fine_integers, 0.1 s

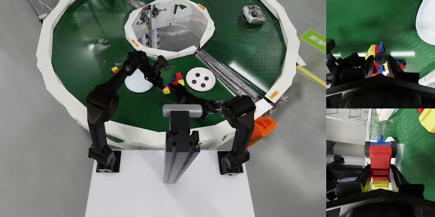R 382 -7 103, 66 72 -22, 0 -29 -96, 31. L 374 46 131, 10 -41 -90, 85 51 -14, 27. Camera -191 30 936, 47 0 -88, 3 -100 1
38199,-696,10314,-17687,5029,-6690,3108,37385,4594,13070,13460,24664,-4665,2665

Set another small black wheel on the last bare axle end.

38189,-671,10548,-17609,5041,-6737,1506,37299,4394,12441,13541,24554,-4613,1630
